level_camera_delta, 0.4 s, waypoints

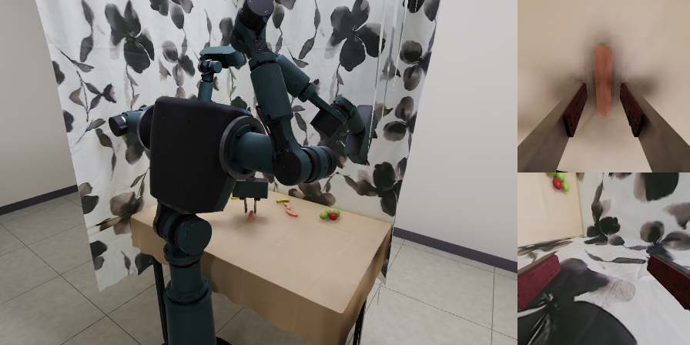R 354 271 955, 51 59 62, 33 -81 49, 86. L -36 620 1221, 1 100 -1, 99 -1 -13, 32. Camera 656, 0 34 94, 100 0 0

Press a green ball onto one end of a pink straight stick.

R500500500500500500500 L500518499500500500501
